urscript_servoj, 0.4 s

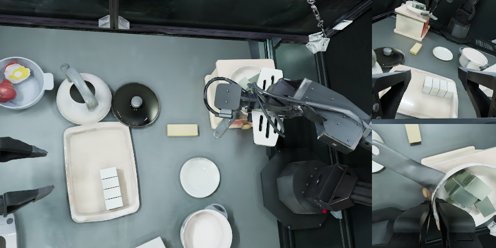R joints -39 -23 40 -8 68 -26, 168 -302 136, 14 -3 -99, 98 -15 14, 3. L joints 6 -27 67 -8 -23 -11, 50 120 177, 14 -94 -30, -93 -23 28, 62. Camera 1 -1 774, 21 -22 -95, -5 -97 22
servoj([-0.6758, -0.3965, 0.6969, -0.1362, 1.1935, -0.4540]) # right
rq_move(244) # right
servoj([0.1124, -0.4707, 1.1640, -0.1369, -0.3960, -0.1881]) # left
rq_move(0) # left

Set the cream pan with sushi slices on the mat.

servoj([-0.6654, -0.4165, 0.6402, -0.1317, 1.2719, -0.4549]) # right
rq_move(255) # right
